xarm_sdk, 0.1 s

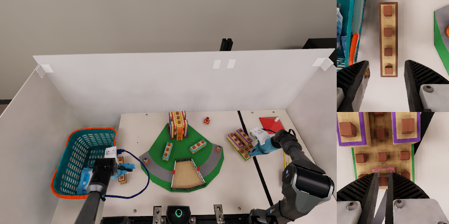R 324 -373 46, 23 11 -97, 41 -91 -1, 12. L 213 307 92, 25 6 -97, 21 -98 -1, 46. Camera -80 70 905, 63 0 -78, -2 -100 -1
right.set_servo_cartesian([324.4, -373.4, 46.4, -179.6, -14.7, 24.2])
right.set_gripper_position(114)
left.set_servo_cartesian([213.4, 306.9, 91.7, -179.7, -15.1, 12.0])
left.set_gripper_position(419)

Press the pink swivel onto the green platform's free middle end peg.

right.set_servo_cartesian([325.7, -373.5, 50.0, -179.7, -14.8, 23.9])
right.set_gripper_position(229)
left.set_servo_cartesian([211.1, 306.7, 86.6, -179.8, -15.1, 12.1])
left.set_gripper_position(361)
